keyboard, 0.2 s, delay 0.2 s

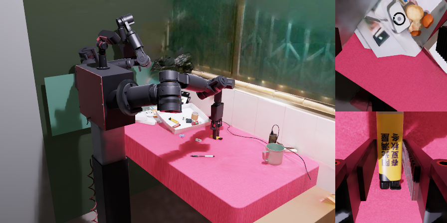R 310 845 1853, 1 100 2, 61 -2 79, 25. L -235 503 2192, 22 95 20, 95 -17 -25, 86. Camera 861, 0 34 94, 100 0 0

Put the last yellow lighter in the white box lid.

R> a1 w1 x8
